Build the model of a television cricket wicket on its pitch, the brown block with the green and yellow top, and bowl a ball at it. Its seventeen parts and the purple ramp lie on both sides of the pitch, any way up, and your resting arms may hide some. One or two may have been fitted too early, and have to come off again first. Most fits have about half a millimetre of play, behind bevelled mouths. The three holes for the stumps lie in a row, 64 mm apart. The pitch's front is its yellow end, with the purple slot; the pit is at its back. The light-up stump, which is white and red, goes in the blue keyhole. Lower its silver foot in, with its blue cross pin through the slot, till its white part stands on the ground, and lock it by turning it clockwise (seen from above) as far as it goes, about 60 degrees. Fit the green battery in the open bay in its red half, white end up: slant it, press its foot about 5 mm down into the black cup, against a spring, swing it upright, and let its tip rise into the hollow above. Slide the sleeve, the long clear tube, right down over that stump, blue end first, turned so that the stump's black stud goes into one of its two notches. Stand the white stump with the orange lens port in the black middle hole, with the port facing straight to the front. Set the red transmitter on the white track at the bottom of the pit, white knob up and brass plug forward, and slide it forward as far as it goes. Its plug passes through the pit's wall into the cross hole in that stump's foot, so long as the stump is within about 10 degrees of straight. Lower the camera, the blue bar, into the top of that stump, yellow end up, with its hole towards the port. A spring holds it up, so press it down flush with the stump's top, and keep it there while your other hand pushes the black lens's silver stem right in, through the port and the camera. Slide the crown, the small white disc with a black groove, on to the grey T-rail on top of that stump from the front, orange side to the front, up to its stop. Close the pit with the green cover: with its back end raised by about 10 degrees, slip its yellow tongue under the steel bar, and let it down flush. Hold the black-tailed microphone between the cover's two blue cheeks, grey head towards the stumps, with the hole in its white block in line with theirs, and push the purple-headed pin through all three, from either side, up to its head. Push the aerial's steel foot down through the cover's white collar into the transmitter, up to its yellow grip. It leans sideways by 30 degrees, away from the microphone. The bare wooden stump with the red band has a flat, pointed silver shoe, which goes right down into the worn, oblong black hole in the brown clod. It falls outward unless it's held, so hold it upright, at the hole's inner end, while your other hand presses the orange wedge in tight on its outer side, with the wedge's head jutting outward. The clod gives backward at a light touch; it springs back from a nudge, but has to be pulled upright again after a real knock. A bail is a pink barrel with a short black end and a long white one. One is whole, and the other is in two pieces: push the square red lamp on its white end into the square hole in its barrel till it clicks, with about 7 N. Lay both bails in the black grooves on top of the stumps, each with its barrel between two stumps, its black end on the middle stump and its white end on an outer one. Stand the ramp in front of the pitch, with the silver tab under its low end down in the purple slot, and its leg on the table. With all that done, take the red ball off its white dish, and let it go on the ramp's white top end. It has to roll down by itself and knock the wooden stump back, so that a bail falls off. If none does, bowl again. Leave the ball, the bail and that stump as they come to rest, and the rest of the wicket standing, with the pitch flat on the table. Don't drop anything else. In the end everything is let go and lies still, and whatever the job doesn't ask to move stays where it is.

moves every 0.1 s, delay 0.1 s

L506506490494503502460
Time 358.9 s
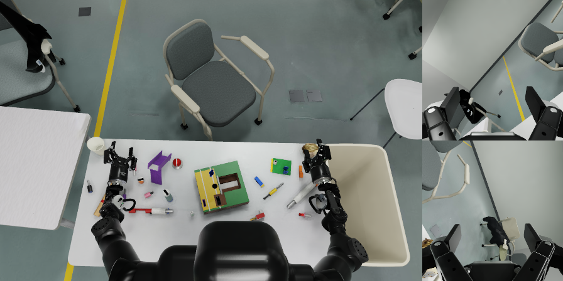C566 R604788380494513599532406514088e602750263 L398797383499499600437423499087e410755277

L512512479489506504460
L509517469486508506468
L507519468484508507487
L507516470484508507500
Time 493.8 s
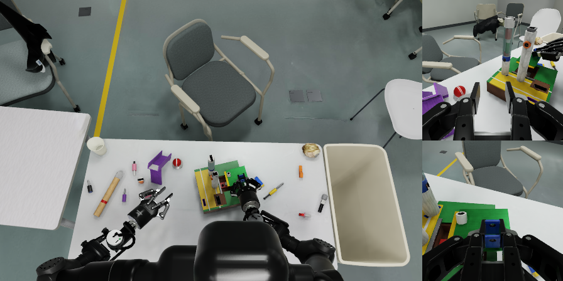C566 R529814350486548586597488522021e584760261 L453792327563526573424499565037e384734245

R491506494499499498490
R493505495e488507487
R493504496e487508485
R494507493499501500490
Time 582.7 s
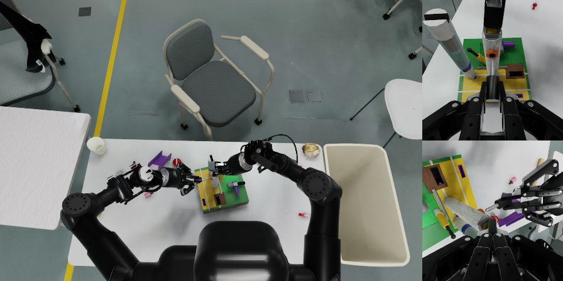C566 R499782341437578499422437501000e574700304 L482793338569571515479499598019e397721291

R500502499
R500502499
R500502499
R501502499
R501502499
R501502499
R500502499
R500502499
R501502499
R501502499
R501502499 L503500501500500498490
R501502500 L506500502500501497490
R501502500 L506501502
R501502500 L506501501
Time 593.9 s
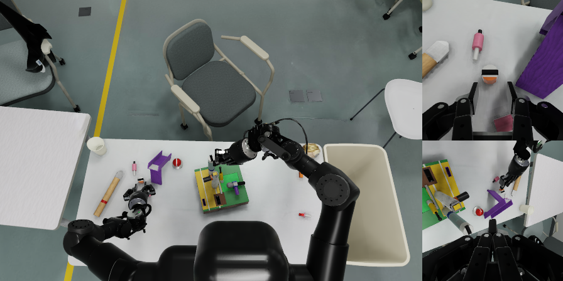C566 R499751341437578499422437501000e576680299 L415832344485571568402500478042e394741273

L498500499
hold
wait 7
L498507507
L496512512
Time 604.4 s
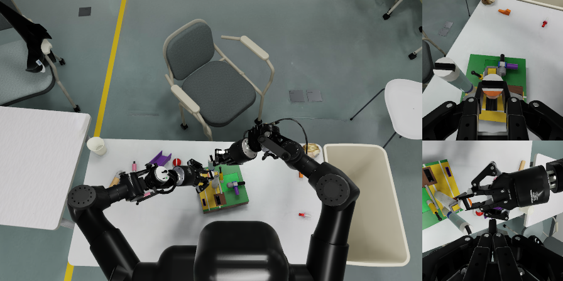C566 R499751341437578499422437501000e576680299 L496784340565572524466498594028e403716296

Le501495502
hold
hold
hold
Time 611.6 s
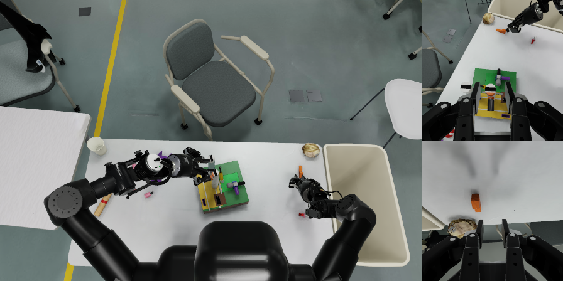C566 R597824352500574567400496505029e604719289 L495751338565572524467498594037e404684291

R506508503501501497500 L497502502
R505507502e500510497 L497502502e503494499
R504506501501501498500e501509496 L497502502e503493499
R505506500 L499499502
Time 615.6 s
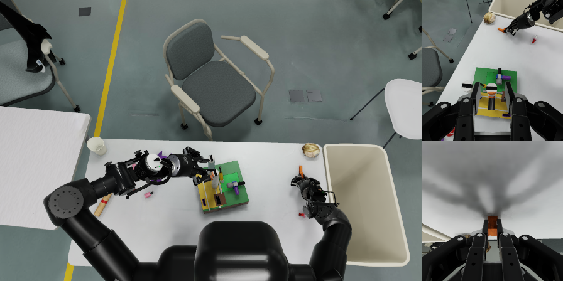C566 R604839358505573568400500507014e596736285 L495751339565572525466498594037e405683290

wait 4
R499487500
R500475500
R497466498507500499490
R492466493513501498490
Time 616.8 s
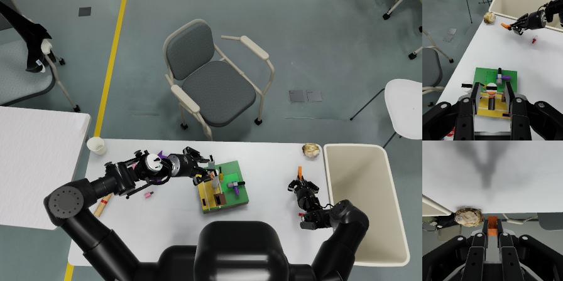C566 R595824350507559580400501508014e603727286 L495751339565572525466498594037e405683290

R495505482499505501490
R492509483496505501490
R484510485495503502490
R488507489496503501490e501508493
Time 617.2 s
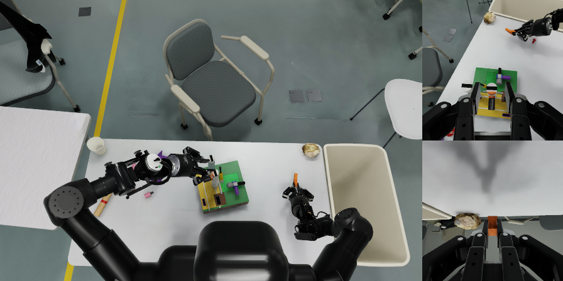C566 R590826342511561578401500514014e606732280 L495751339565572525466498594037e405683290

R491505493498502501490e504509490
R497507495496503501490
R499509498494502500490
R498506501495502501490
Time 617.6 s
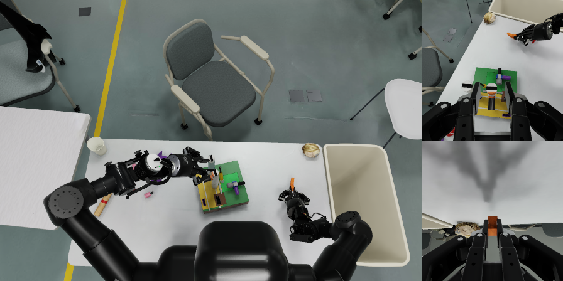C566 R588829340513566574401500517014e606733279 L495751339565572525466498594037e405683290

R498506502496502501490
R497506502496501501490e500504497
R497506502495501501490e500503497
R500505499496502500490
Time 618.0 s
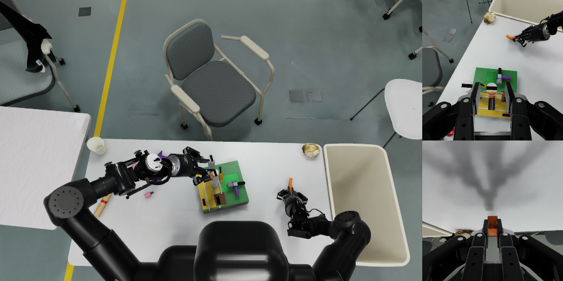C566 R587833340513572568402500519014e605734279 L495751339565572525466498594037e405683290

hold
hold
hold
hold
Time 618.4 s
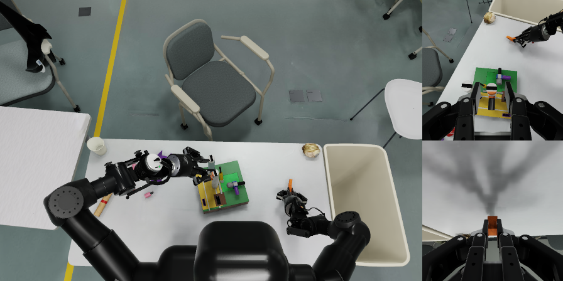C566 R587833339514573567402501520014e605735279 L495751339565572525466498594037e405683290

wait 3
R500505501499499501490
R499509501498499501490
R500509499498499501490
R499505499
R500505499
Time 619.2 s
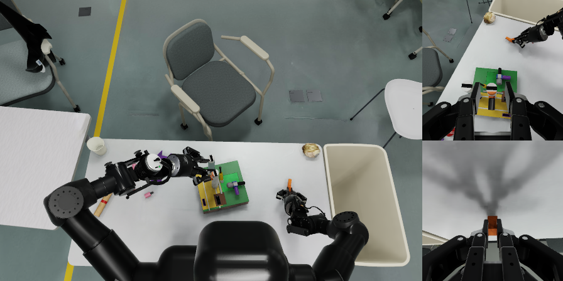C566 R587835340513574566402500519014e604736279 L495751339565572525466498594037e405683290

R499507499499500500490
R499506499
R499505499
R499506499
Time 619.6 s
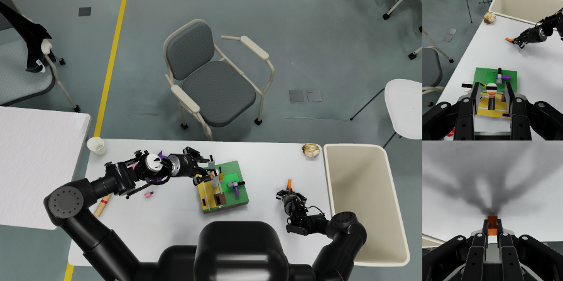C566 R587837340513575565402500519014e603737279 L495751339565572525466498594037e405683290

R499504499
R499502499
hold
hold
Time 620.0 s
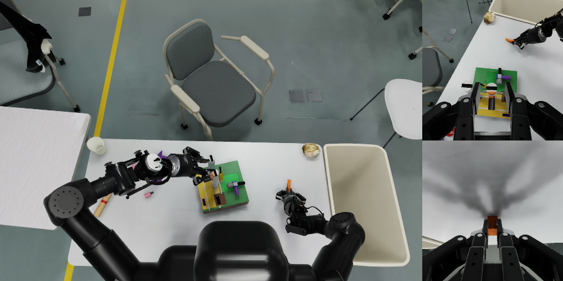C566 R587839340513575565402500519014e602738279 L495751339565572525466498594037e404683290

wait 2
R500500500 L488507498500499501500
R500500501 L477515496499497502500
R500500501500500500514 L470519495498496502506
R500500500500500500513 L470518495498496501506
R500500500500500500510 L472517495498496501500
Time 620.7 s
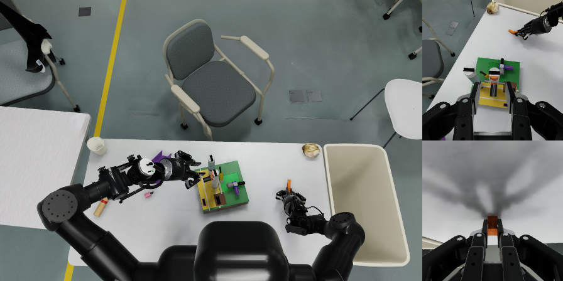C566 R587839340513575565402500519020e603737279 L485757337562574526463498593040e400684287

R499494495 L472518495498496502500
R498488489 L471519494498496502500
R499484488 L470519494498495502500
R501488493 L480513496499496501500
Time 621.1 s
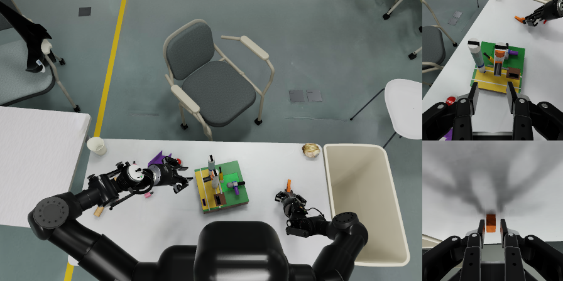C566 R586836337512575565402500519025e604736279 L473765335558577528458499591042e395687282

R501491495499502501500 L480513497499496501500
R500491494498505503500 L474518495498495502500
R500490494498506504500 L470521494497494503500
R501492496499504502500 L480513496498496502500
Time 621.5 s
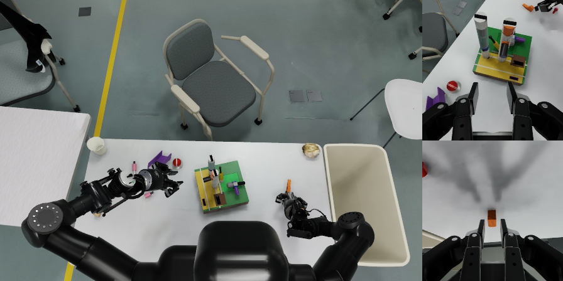C566 R585832334513577563403497523025e607733278 L464772333554579529452500588042e391689278

R501495498498506503500 L480513497498496502500
R500496499497509506500 L475518496498494503500
R500496500496509506500 L470521494497493503500
R501497500497506504500 L480514496498495502500
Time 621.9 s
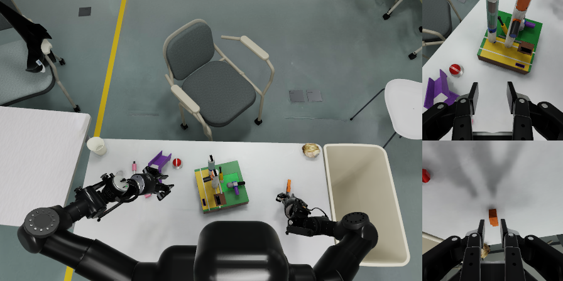C566 R585831332514581557407492535025e609731278 L452780331547583531445501583042e388691274

R500497501498506505500 L480514497498495502500
R501497499498508507500 L475518496498495502500
R501497499497508508500e503492502 L469522494498493503500e493509490
R501498498498505505500e501492504 L479515496498495502500
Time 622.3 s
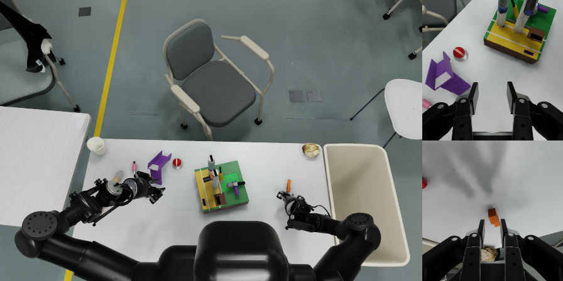C566 R585830332512585552412484546025e610729277 L443787329542585532439501579042e387693271

R501496502499505505500 L479516495497495502500
R500497500498507508500 L475519495497494503500
R501496500498508509500 L470522493497493504500
R502498499498505505500 L479515496498495503500
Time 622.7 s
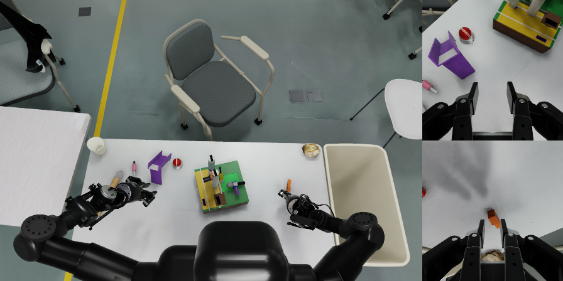C566 R584829332508586550418478552025e612727277 L435793328537587532433501574042e385695269

R501498499499505506500 L479514496498495502500
R500498499499506509500 L474517495498494502500
R502498498498507509500e506493497 L469521493497493503500
R503498499499505506500e503493500 L478515495498495502500
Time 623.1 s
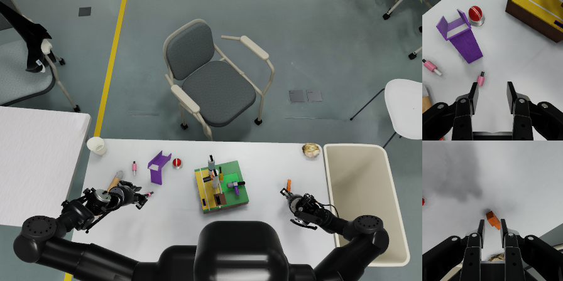C566 R584828331502588547426470560025e614726274 L425800326532589532427501569042e385696269

R502497502500504506500 L478514496498495502500
R501497500499506508500 L474517495498494503500
R502497500499507509500 L470520493497494503500
R503498499500505507500 L480514495497496502500
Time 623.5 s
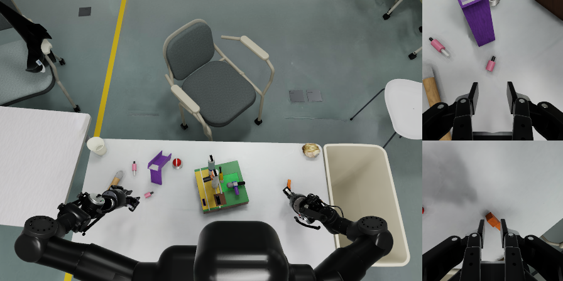C566 R583827331494589546436461566025e615724273 L412807324525591532421500562042e384698269

R503499499500505507500 L479514495497496502500
R502499499499506509500 L475516494498495501500
R502498500500507509500 L469519492497494502500
R503498500500505506500 L479514493497496502500
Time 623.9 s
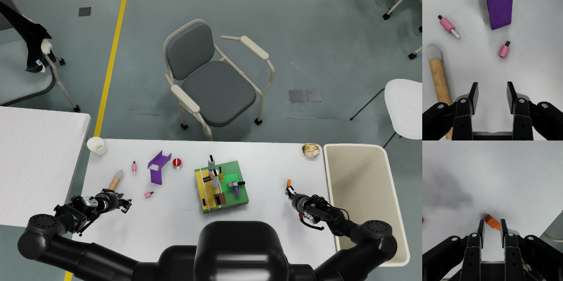C566 R583826332487587547447454571025e617724270 L402813322520593531417500555042e385700271

R502499499500504506500 L480513495498497502500
R501498501501506509500 L475516495498496501500
R502499499500507510500 L469519492497494502500
R503500499500504506500 L480514494497496502500e499511501
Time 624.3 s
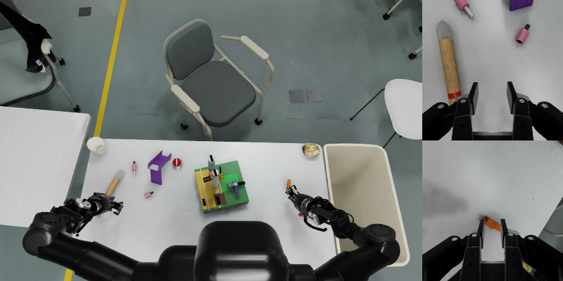C566 R583826332481586548457449574025e618724268 L393818320516594530414499551042e385703272

R502499500501504507500 L480514495497496501500
R501498500501506510500 L474518493497495501500
R503499500500507510500 L469520492496494502500
R502499500501508513500 L475522495496494502500
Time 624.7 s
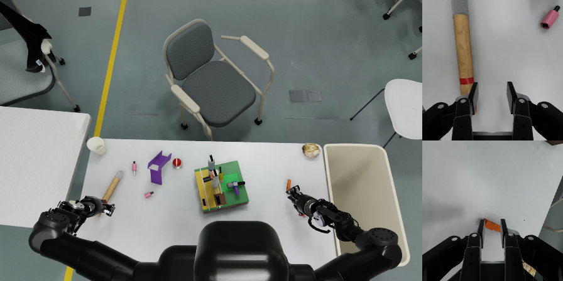C566 R583825332474582551470443576025e619725265 L382824318512595528410498544042e385708274

R501499501502509514500 L479522497497495502500
R503501498501506509500 L490516498498497500500
R501500500501507510500 L498508499
R500499501502509515500 L502502501
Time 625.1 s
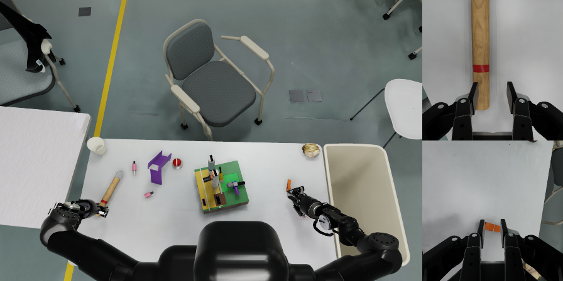C566 R583824332466575556489437577025e620727262 L374831317508597525407498538042e387715277

R500501500503510516500 L503500502
R501502500503511515500 L503500502
R500502500502511516500 L502500502
R500502500502511516500 L502500502
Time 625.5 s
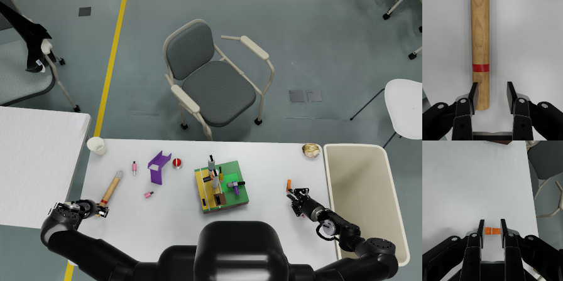C566 R583824334458562566519435573025e618733258 L374831317508597524407498538042e387715277

R500503500503511515500 L503500502
R499503500503511515500 L503500502
R499504501503511516500 L502500502
R499504501503512516500 L502500502
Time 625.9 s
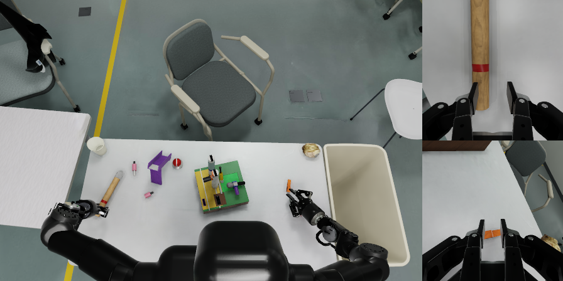C566 R583824335457548576545438564025e615740255 L374831317508597524407498538042e387715277

R499504501502513515500 L502500502
R498504500502512515500 L503500502
R498504501502512514500 L503500502
R499505501502513514500 L502500502
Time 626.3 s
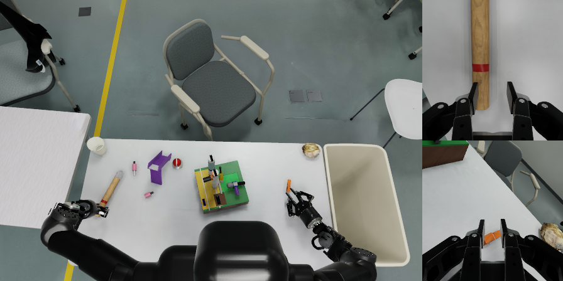C566 R584825335463536585569449552025e609747253 L374831317508597524407498538042e387715277

R498505501502514514500 L502500503
R498507500501514514500 L502500502
R498506500501514514500 L502500502
R498506500501514513500 L502500502
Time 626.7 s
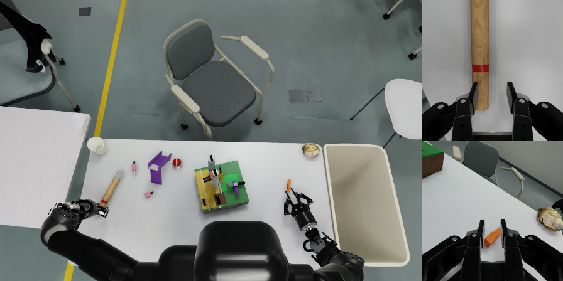C566 R584826336474528592585461536025e603753251 L374831317508597524407498538042e387715277

R497506500500515513500 L502500502
R497507500499515513500e480513489 L502500502
R498507501499515512500e481512489 L502500502
R499507499499516511500 L502500502
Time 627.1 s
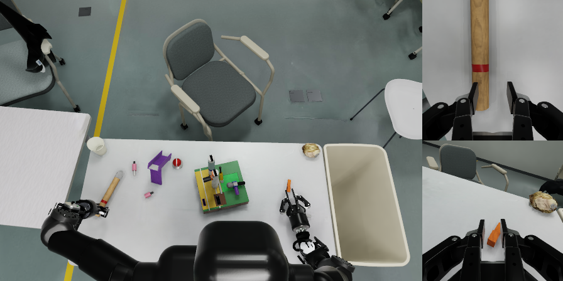C566 R584828337490524597596478515025e595758248 L374831317508597524407498538042e387715277

R499506500498517511500 L502500501
R498506501498517511500
R498505502497517510500
R498505501496517509500
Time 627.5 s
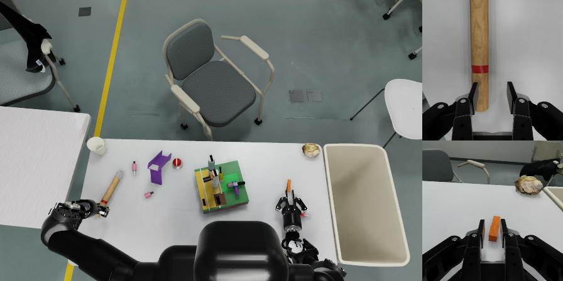C566 R586831337511526596599493490025e589762246 L375831317508597525407498538042e387715277

R497501501498509505500
R496500501
hold
hold
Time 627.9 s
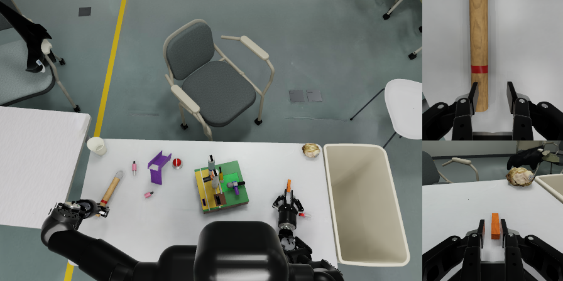C566 R585831337520530593598499479025e586763246 L375831317508597525407498538042e387716277

R502509499 L489501499
R503516498 L481502498
R502512500 L482503496
R500506507 L493509498
R501503511 L499513501
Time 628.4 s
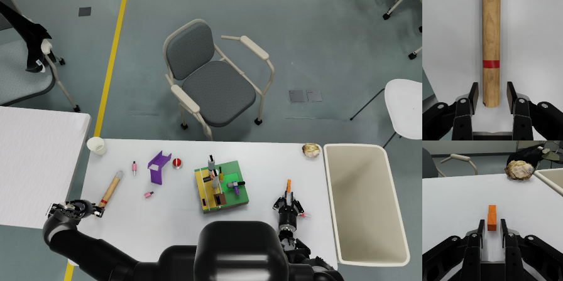C566 R586836337520530593598498479025e582764248 L369832317508596525407498538042e387718277

R500502511 L501514500
R500501509 L501511499
R500500507 L500508499
R500500507 L501507500
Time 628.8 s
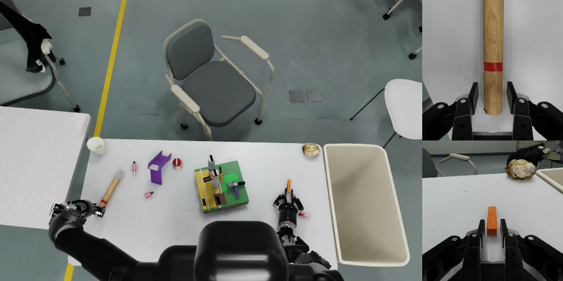C566 R587838340520530593598498479025e579764253 L369836318508596525407498538042e389723278

R500500507 L501507500
R500500507 L501507500
R500500507 L501507500
R499500505501501500500 L501505500
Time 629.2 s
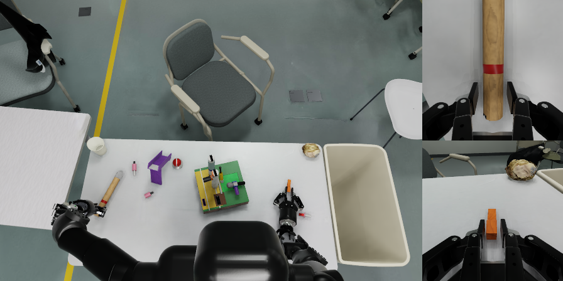C566 R588838342520530593598498479025e576764256 L369838318508596525407498538042e390726279

R499499503501501500475 L501503499499500500460
R498500502500500501475 L500501499499500500460
R499499502500499501487 L500501499499500500471
R500499501500499500487 L500501500499500500473
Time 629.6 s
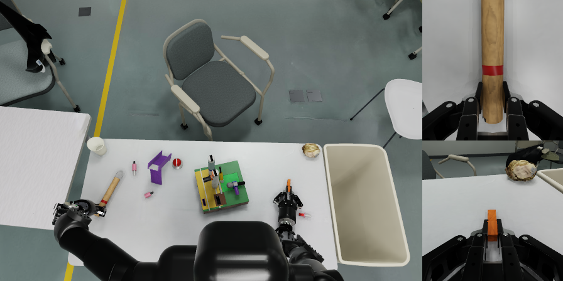C566 R587838344521530593598499478015e574764258 L369839318508597524407498538028e391727279

R501500500500500499487 L500501499500500500473
L500501499500500500473
R498499501
hold
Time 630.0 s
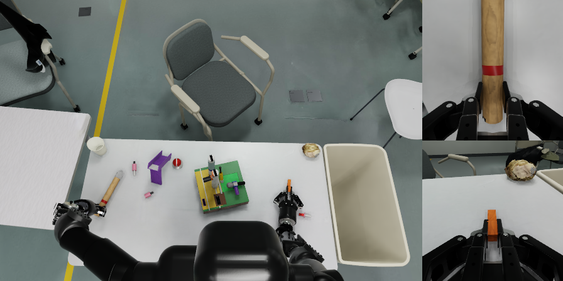C566 R588838343521530593598498478015e574764258 L370839319508597524407499538028e391727279

hold
hold
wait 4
R500488500 L500487499
R500475500 L500475499
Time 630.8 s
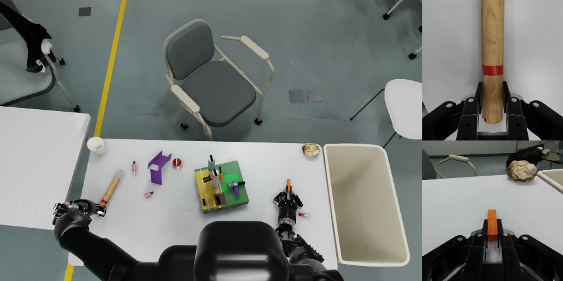C566 R587837344521530593598499478015e576764257 L370839318509597524407499538028e390726279

R497470496503493499490e542493473 L502466502502504500490
R493473494507487497490 L506465503503508500490
R489481492507485495490 L515468500503513499490
R483484492507484494490 L518470500503517498490
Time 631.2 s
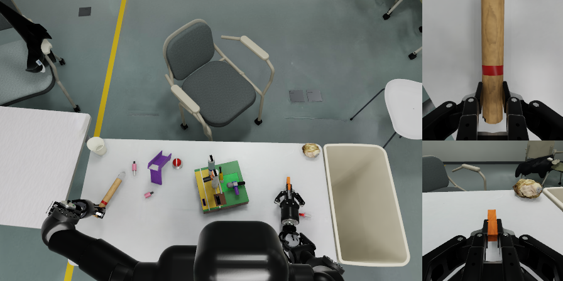C566 R583826342508522597600496493015e589761248 L375827315513597522413500549028e386713276

R482486491506484493490 L520474498503519498490
R482488491505484492490 L519476498504519499490
R483489492505484491490 L519478498504518499490
R483489493505484490490 L519479499505518499490
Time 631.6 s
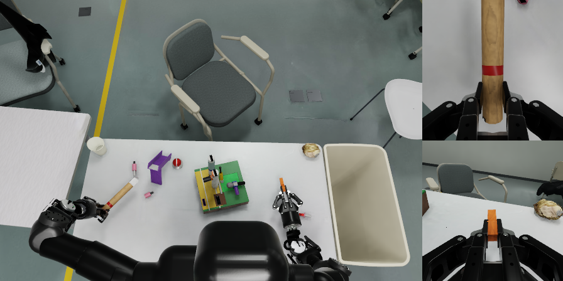C566 R574820339486515598597484517015e594759246 L383819312520596519430500572028e385705272

R483489494505485490490 L518481499505518499490
R484489495505486489490e508496496 L516483499504518500490
R485490496504486488490e509495496 L515484499504519501490
R489493495503487488490 L516485498504519500490
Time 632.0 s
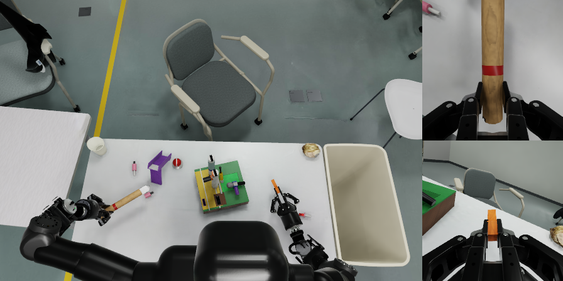C566 R567817336468512594589469534015e598757246 L389813311525595518450497587028e384701269

R490493496503487488490 L515486499504518501490
R490493497503487487490 L514487499505518502490
R490493499503487486490 L514487500505519502490
R491494499502487486490 L513488500505518502490
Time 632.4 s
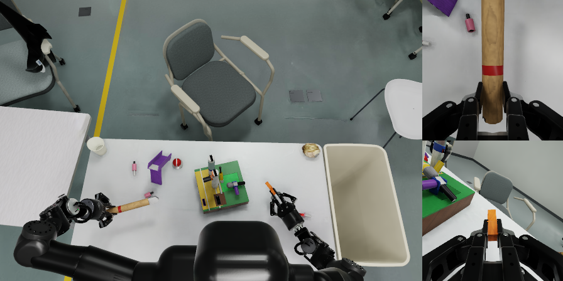C566 R562814334453516587573452549015e603754246 L395809309527595515477492597028e383698265

R491494499502487486490 L514488500505518502490
R491494498502487485490 L515488499506518502490
R492495499502488485490 L515488500506518502490
R492496499502488486490 L514488502507518502490
